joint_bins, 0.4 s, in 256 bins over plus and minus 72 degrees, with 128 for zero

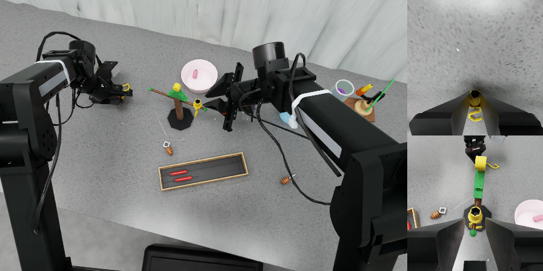R joints 19 127 96 -29 -43 126, 451 27 168, 10 77 -64, 99 -11 1, 25. L joints 11 144 107 -43 15 13, 495 308 18, 17 -22 -96, 7 98 -21, 15. Camera 133 12 743, 36 2 -93, 11 -99 2

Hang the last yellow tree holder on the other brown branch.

128 128 128 128 128 128 80 126 114 126 114 139 99 0
